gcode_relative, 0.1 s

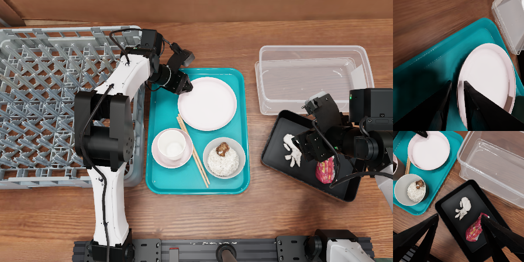R 267 -220 168, 41 20 -89, 45 -89 0, 67. L 489 77 23, 10 -61 -79, -61 -66 43, 21. Camera 65 39 788, 33 2 -94, -2 -100 -2

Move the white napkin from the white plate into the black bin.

T1 G91 G1 X0.0 Y0.0 Z0.0 A0.0 B0.0 C0.0 S67.6
T2 G91 G1 X0.3 Y3.7 Z10.9 A-0.2 B-0.6 C0.1 S27.4
